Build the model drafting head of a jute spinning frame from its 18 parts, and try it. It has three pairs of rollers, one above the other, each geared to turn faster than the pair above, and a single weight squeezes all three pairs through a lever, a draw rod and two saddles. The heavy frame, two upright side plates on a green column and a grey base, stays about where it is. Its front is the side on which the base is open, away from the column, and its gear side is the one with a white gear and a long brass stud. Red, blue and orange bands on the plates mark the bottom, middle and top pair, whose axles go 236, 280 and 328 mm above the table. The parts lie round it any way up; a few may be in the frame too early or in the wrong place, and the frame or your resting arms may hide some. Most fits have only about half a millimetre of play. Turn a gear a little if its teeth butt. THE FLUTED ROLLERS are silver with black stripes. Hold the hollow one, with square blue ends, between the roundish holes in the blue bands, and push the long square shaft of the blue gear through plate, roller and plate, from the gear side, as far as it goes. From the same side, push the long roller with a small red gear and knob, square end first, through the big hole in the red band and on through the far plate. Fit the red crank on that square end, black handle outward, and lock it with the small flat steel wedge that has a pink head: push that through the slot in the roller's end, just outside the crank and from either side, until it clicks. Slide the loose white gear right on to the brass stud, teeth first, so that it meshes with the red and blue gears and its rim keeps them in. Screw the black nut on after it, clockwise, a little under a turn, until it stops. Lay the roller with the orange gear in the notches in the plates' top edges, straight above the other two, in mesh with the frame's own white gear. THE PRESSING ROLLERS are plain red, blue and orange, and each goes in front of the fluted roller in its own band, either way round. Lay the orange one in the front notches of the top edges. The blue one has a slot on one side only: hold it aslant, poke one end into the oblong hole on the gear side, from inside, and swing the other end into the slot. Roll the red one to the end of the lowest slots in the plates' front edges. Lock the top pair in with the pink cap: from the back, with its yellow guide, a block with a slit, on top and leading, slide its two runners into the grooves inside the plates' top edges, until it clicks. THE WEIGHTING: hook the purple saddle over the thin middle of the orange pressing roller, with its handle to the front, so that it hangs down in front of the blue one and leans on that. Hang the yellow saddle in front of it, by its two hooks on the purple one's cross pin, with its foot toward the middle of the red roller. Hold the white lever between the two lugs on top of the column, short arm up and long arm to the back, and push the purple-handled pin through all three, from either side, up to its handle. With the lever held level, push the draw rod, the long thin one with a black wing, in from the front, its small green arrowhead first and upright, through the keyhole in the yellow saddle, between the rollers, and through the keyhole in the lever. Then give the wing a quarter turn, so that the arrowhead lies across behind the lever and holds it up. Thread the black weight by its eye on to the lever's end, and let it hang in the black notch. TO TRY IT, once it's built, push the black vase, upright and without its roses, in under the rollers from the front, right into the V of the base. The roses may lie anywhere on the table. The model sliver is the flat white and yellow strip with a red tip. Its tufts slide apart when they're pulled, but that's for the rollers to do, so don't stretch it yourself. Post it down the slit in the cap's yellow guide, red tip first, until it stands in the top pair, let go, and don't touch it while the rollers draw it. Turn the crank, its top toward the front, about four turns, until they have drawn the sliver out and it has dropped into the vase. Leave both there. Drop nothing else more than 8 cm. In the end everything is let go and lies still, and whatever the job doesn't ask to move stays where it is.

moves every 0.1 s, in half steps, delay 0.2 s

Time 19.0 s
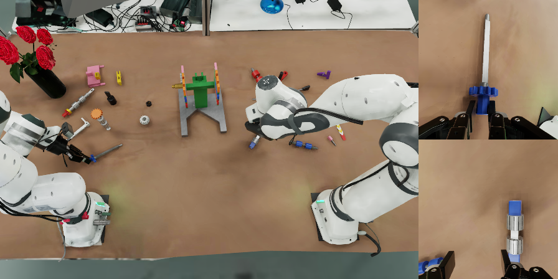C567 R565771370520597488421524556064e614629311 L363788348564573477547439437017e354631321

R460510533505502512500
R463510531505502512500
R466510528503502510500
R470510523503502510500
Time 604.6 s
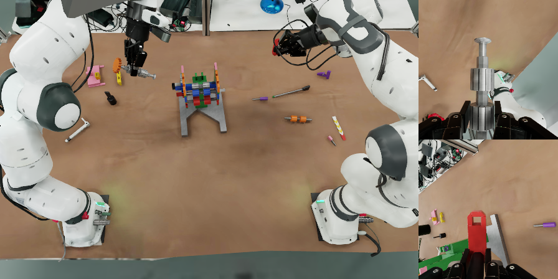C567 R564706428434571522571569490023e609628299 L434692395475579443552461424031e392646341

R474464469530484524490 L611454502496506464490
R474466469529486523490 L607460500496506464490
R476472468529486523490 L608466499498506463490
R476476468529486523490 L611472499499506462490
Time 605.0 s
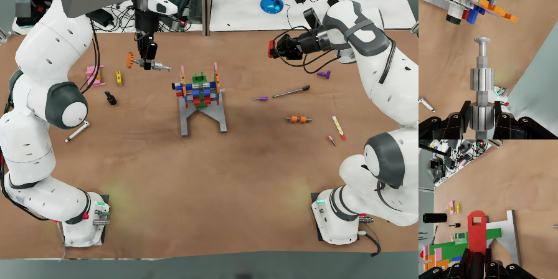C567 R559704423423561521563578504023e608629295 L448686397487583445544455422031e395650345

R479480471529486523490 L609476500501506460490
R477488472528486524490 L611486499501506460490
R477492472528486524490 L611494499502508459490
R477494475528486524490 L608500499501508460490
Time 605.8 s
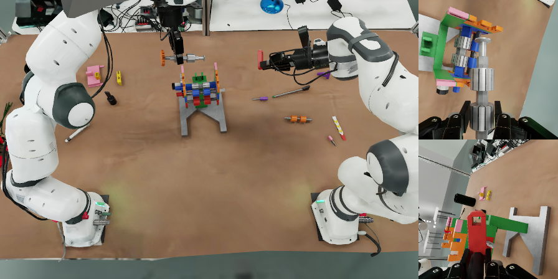C567 R547706409409539514541586531023e609628293 L478688402515587453524450417031e397652346

R463540484523486530490 L535532473500510472490
R463542487523488530490 L528528474500510474490
R461550488521488532490 L517524473498508478490
R462558492523488533490 L511520473496508480490
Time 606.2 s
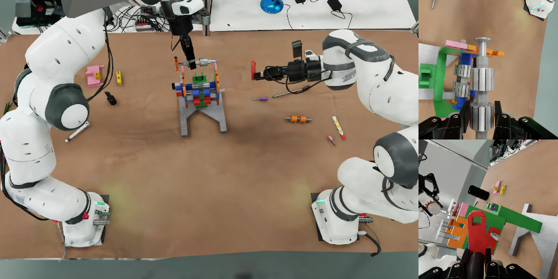C567 R541715401404527506527586544023e616628301 L487697402525586455515450414031e395648343

R463562497521488532490 L508516475496506483490
R464572501520490530490 L506502476496506485490
R465578505520490527490 L506490476495504488490
R466578510519490523490 L508480478495504488490
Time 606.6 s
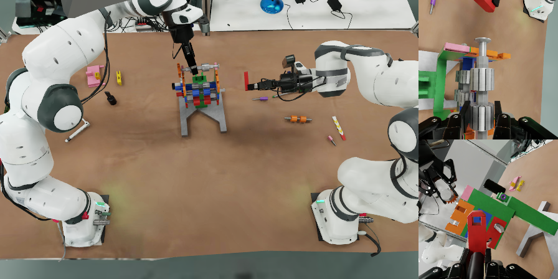C567 R536723396401515500512584552023e626629315 L487703402527585455512450414031e393646341

R477558519514494517490 L509474480495504488490
R481554524512496514490 L510474481495504488490
R484550524510498509490 L510474481495504488490
R485550520512498505490e517546567 L512474483495506488490
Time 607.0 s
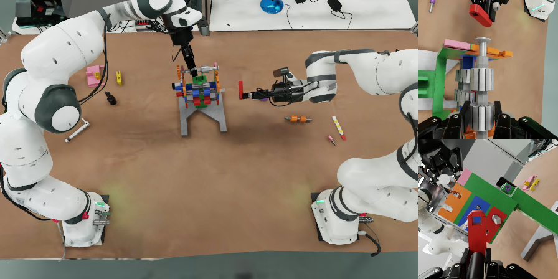C567 R531732394400503494499582558023e638637333 L486703401527585455512450414031e392645340

R486548517511498504490e508540556 L512476483495506488490
R487544516510500499490 L512476483495504488490
R487534513508500501490 L512476483495504488490
R487530513508500501490 L512476483495504488490
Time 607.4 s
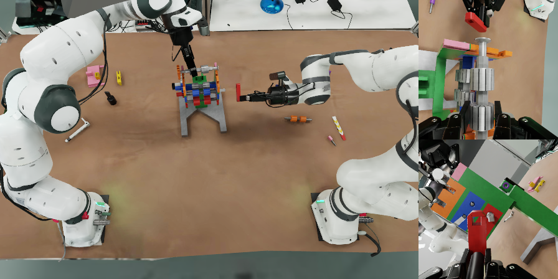C567 R529737394400500492495580559023e641642340 L486703401527585455512451414031e392645340

R487528513508500501490 L510474481495504488490
R487530516508500501490 L510474481494504489490
R486532514507500499490 L510474481494504489490
R490532516507502499490 L510474481494506489490
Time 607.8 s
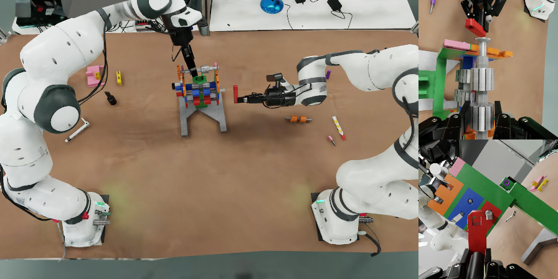C567 R527738394400498491493579560023e641644343 L486704401527585455512451414031e392645340

R494530515507502496490 L510474481494506489490
R498526517507504496490 L510474481494506489490
R501524517506504495490 L510474481494504489490
R503524516506504495490 L509474482494504489490
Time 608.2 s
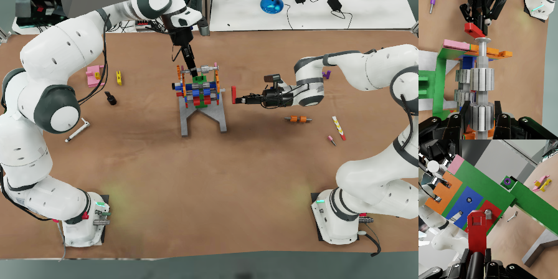C567 R526739394401497490491579561023e641646345 L487704401527585455512451414031e392645340

R503524516506504495490 L506478485495504491490
R503524516506504495490 L504482486496504493490
R503524516506504495490 L504482486496504493490
R502524514506504495490 L504484486496504493490
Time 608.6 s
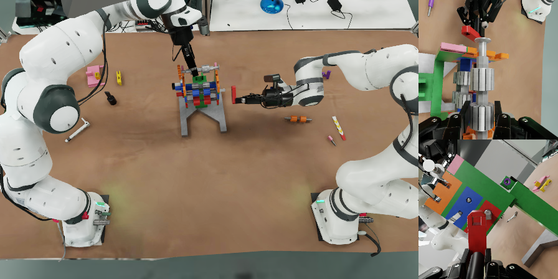C567 R526739394401497490491579561023e641646345 L487702401529584455511450414031e392645340

R500518513505502496490 L504484486496504493490
R499512508 L504484486495504494490
R498510507 L504484486495504494490
R498508504 L504484486495504494490
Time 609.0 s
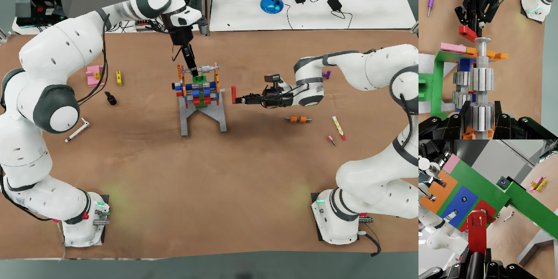C567 R526740395400499491493578562023e641646346 L487702401529584454510450414031e392645340

R500508503 L504484486495504494490
R500508503 L504484486495502494490
R500508503 L504484486495502494490
R500508503 L501486489496502495490
R500506503 L499488490
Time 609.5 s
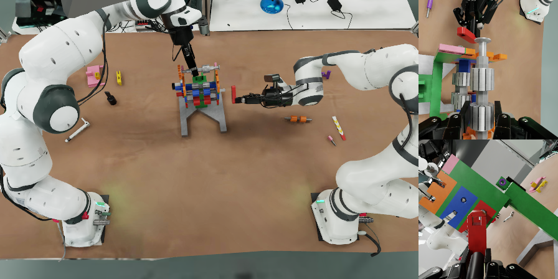C567 R526741395400499491494578562023e641646346 L488702400530584454510449414031e392644340

R500504503 L499488490
L499490490
L498494491
L498498494
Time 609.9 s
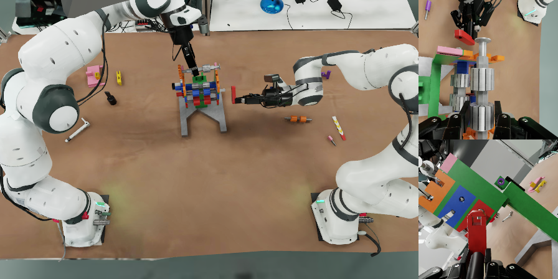C567 R526741396400499491494577563023e641647346 L488701400531583453509449415031e392644340

hold
hold
hold
hold
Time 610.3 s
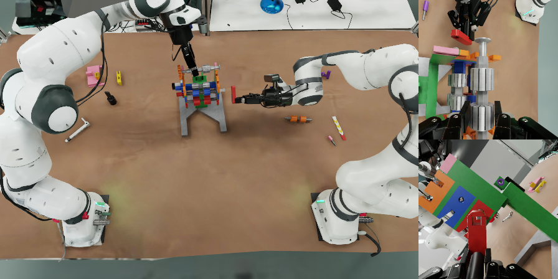C567 R526741396400499491494577563023e641647347 L488700399531583453508448415031e391644339

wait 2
L500504500500502503490
L497510500501504507490
L498514501501506507490
L501514504501504507490
L503512510502504506490
L503512513504502505490
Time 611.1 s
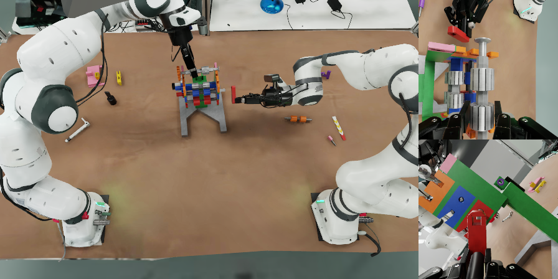C567 R526741396400499491494577563023e641647347 L487701397529582451508447416031e391644339

L504512515504502505490
L504512515504502505490
L504512515504502505490
L504512515504502505490
L504512515504502505490
L504512515504502505490
L506508513504502505490
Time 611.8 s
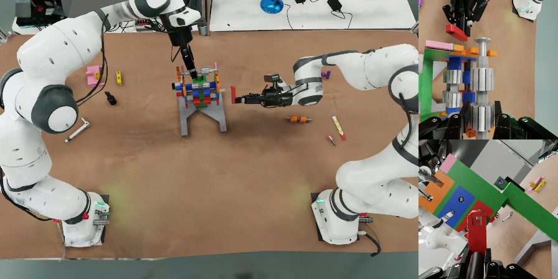C567 R526741396400499491494577563023e641647347 L487701397528582451508447416031e392644340

L506504508
L505500503
hold
hold
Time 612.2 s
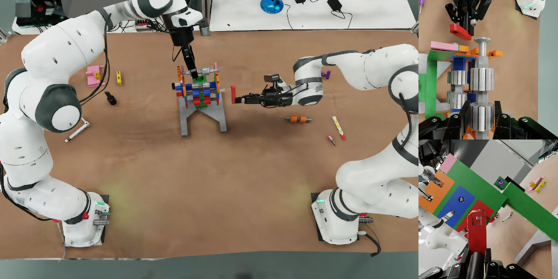C567 R526741396400499491494577563023e641647347 L487703399527583451507448415031e393646341

hold
hold
L498500501
hold
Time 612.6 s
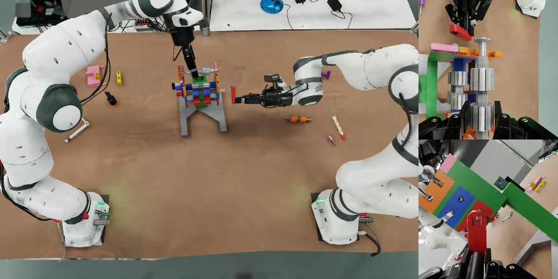C567 R526741396400499491494577563023e641647347 L487702399526583451507448415031e393646341

hold
hold
hold
hold
L500506500
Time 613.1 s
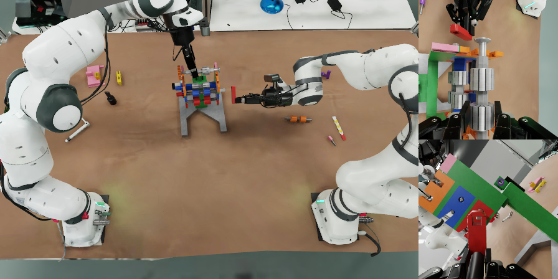C567 R526741396400499491494577563023e641647347 L487702399526584452507448415031e393646341

L500510500
L500510500
L500510500
L500508500
L500506500
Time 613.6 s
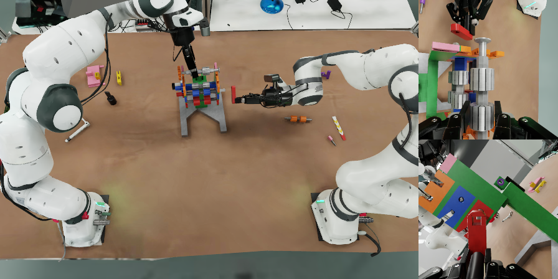C567 R526741396400499491494577563023e641647347 L487703399526583451508448415031e393646341

L500504500
L500504500
L500504500
L500504500
L500504500
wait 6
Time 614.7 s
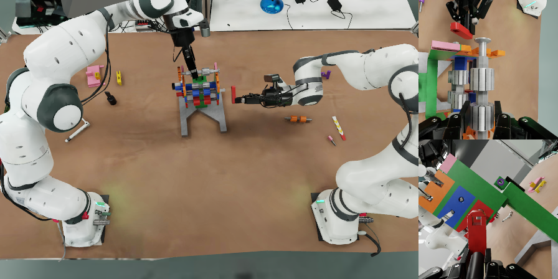C567 R526741396400499491494577563023e641647347 L487704399526583451508448415031e393646341

hold
hold
L499502498
L497506497
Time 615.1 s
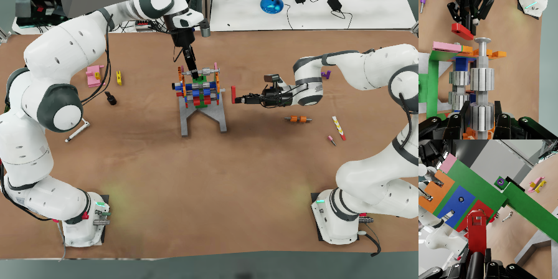C567 R526741396400499491494577563023e641647347 L488704399526583452508448415031e393646341

L497506497
L497504497
L497500497
L496498498
L496498498
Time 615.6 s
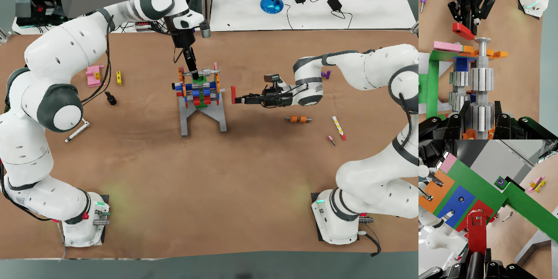C567 R526741396400499491494577563023e641647347 L488705399526583451509448415031e393646341

L496498498
hold
hold
L499508498
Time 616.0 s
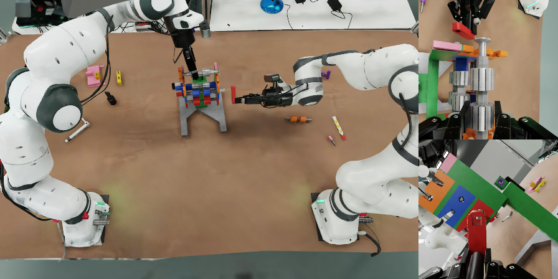C567 R526741396400500491494577563023e641647346 L488705399526584452508448415031e393646341

L500514500
L500522500
L499524498
L499526498
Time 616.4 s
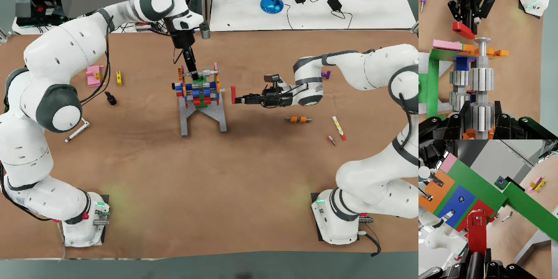C567 R526741396400500491494577563023e641647346 L487706399526584452508448415031e393646341

L499524498
L500516500
L499514498
L499514498
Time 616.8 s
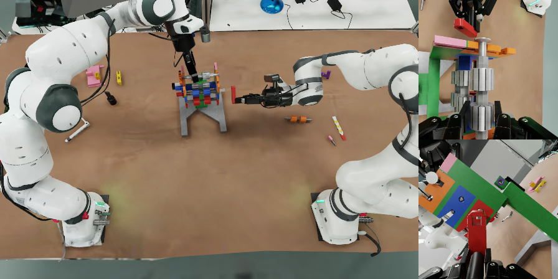C567 R526741396400500491494577563023e641647346 L487710399526584452508448415031e393646341

L499514498
L499514498
L499514498
L499510498
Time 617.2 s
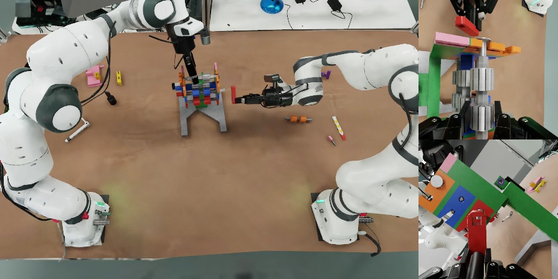C567 R526741396400500491494577563023e641647346 L487713399526584452508448415031e393646341

L499510498
L499510498
L499510498
L499510498
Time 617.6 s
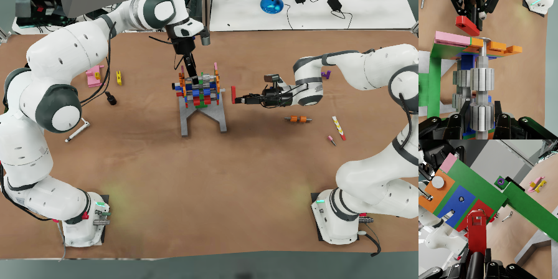C567 R526741396400500491494577563023e641647346 L487713399526584452508449414031e393645340

L499510498
L499510498
L499510498
L499510498
L499508498
L499508498
L499508498
L499508498
L500506500504500499490
L500502500507500499490
L500502500514500498490
L500500500518500500490
L498500501523500502490
L500500503525502502490
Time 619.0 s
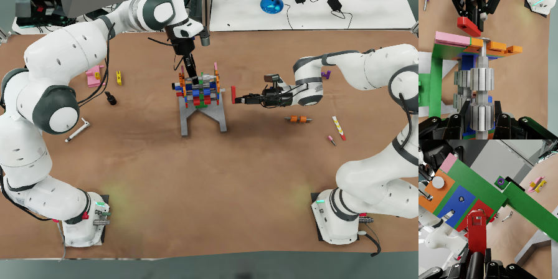C567 R526741396400500491494577563023e641647346 L487713399527586456508452412031e392643338

L498502501524502504490
L498504501518502503490
L500508500515502503490
L500510500510502502490
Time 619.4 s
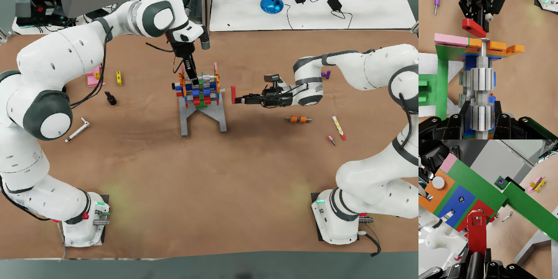C567 R526741396400500491494577563023e641647346 L487713399527590466509462408031e390640333

L500510500507502502490
L500510500
L500510500
L500508500
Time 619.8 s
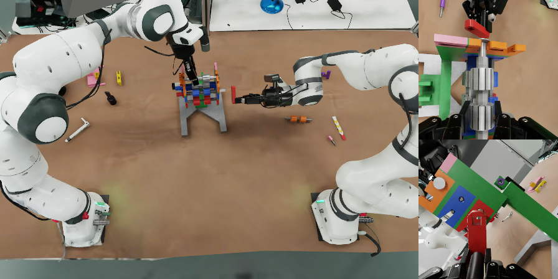C567 R526741396400500491494577563023e641647346 L487713400527591469509466407031e390638331

L500508500
L500508500
L500508500
L500508500
L500508500
L500508500
L500508500
L500508500
L500508500
L500500500502502499490
L502492499501500494490
L502488499501500494490
L502484499499500493490
L502484499492500494490
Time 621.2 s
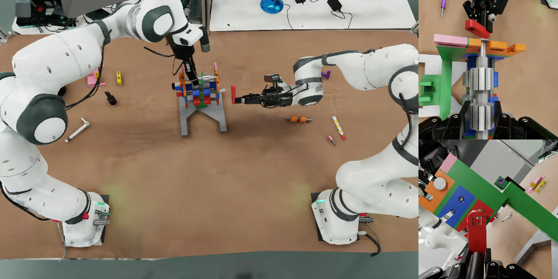C567 R526741396400500491494577563023e641647346 L487713400528591470508467406031e389638330

L500484497486500493490
L502482496475500492490
L502482496467500491490
L501482494464500494490
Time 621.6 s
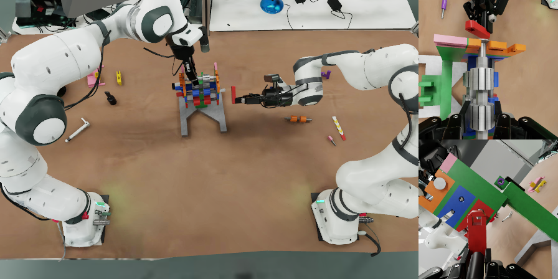C567 R526741396400500491494577563023e641647346 L487713400529591469508466406031e389638331

L501482494462502495490
L502488496471502496490
L500492497477502498490
L500496497483502498490
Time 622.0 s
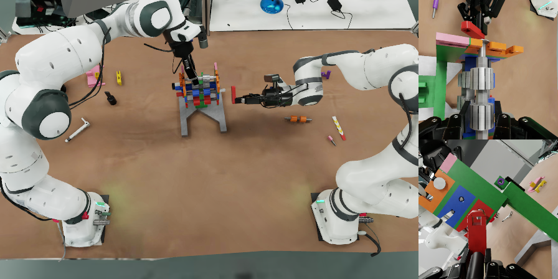C567 R526741396400500491494577563023e641647346 L488713399531586459508455411031e390640335

L500500497489502499490
L500504497489502499490
L500508497489502499490
L500508497489502499490
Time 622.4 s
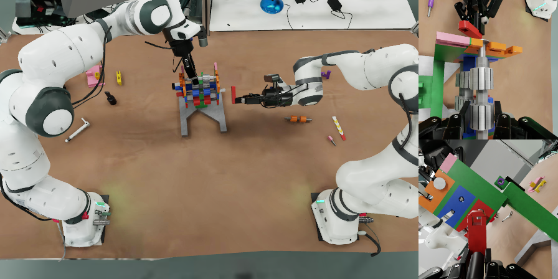C567 R526741396400499491494577563023e641647346 L488713399531585457507453412031e390642336

L500508497489502499490
L500508497489502499490
L500508497489502499490
L500508497489502499490
L500508497489502499490
L500508497489502499490
L500508497489502499490
L500508497489502499490
L500508497489502499490
L500508497489502499490
L500508497489502499490
L500508497489502499490
L500500497490502501490
L500494497493500501490
L500488497
L500482500496500501490
L500476500497500503490
L500470500500500503490
L500470500
L500470500
L500470500
L500470500
L500470500
L500470500
L500470500
L500470500
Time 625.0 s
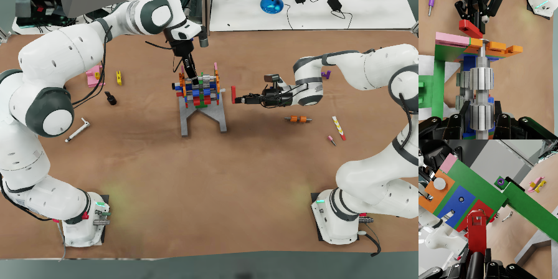C567 R526741396400499491494577563023e641647346 L487713399530586458507454411031e390642336

L500470500
L500472500
L500472500
L500472500
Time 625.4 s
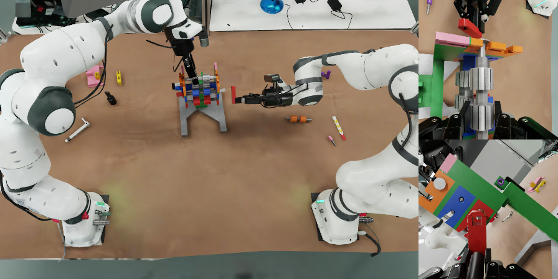C567 R526741396400499491494577563023e641647346 L487713399529585456508453412031e391643337

L500472500
L500472500
L500472500
L500500500500500500490
L500500500
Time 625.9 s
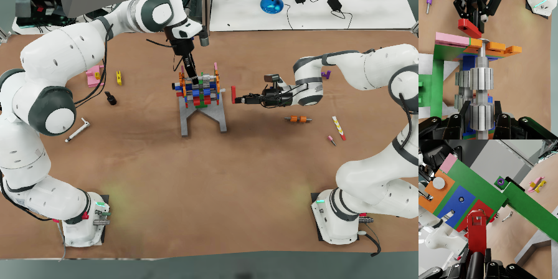C567 R526741396400499491494577563023e641647346 L487712399529585456508452412031e391643338

hold
L500506500
L500526500
L502546499
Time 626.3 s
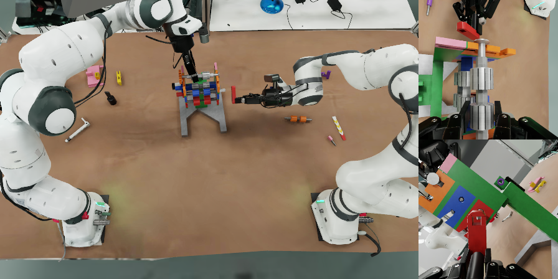C567 R526741396400499491494577563023e641647346 L487706399529585457508453412031e391643337

L503554497
L506548501
L508542504
L508540504
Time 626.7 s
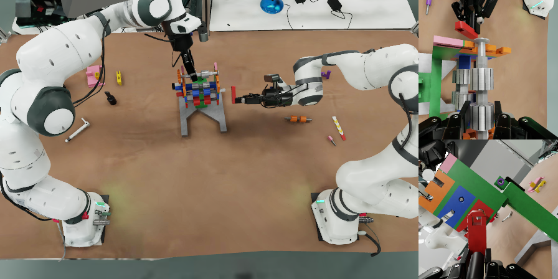C567 R526741396400499491494577563023e641647346 L486707399528585456508452413031e391642337

L508540504
L509532505496500498490e506512513
L511516504485502497490e512530537
L510500502473504496490e519550557
L511494504471504496490e521558563
L520500509476502494490e519550554
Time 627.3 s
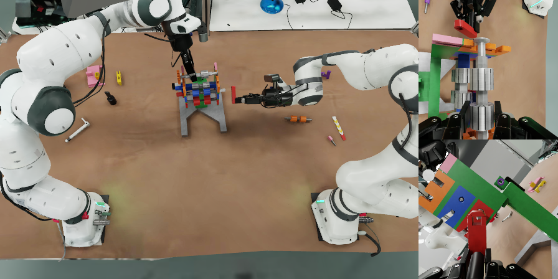C567 R526741396400499491494577563023e641647346 L485706398526584453508449414031e391644339

L529510510484500493490
L531514506489498493490
L530514498491498492490
L529514497494498492490
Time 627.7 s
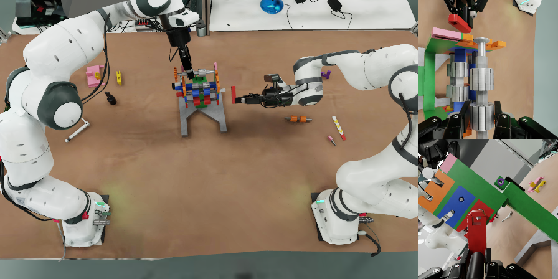C567 R526741396400499491494577563023e641647346 L484705399525580446507443418031e392647343

L527514495494498492490
L526514497494498492490
L526514497495498494490
L524514498495498494490
L524514498495498494490
L523516496493498495490
L523516496493498495490
L522516498495498494490
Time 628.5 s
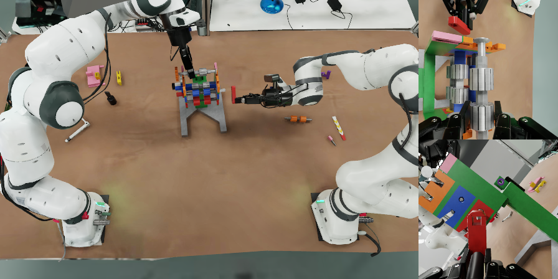C567 R526741396400499491494577563023e641647346 L485704399526580446507443418031e393648344

L520514499495500494490
L520512499496500495490
L518512500496500495490
L518512500496500495490
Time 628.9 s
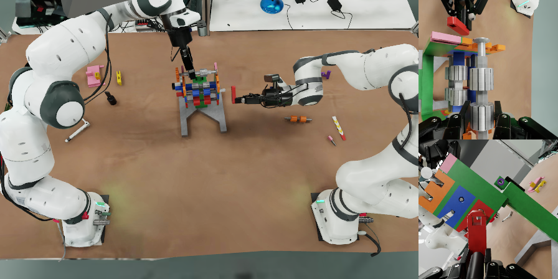C567 R526741396400499491494577563023e641647346 L485705399526579445506442419031e393649344

L518512500496498495490
L518512500496498495490
L518512500496498495490
L518512500496498495490
L518512500496498495490
L517512502
L513510503
L509506505
L505502503
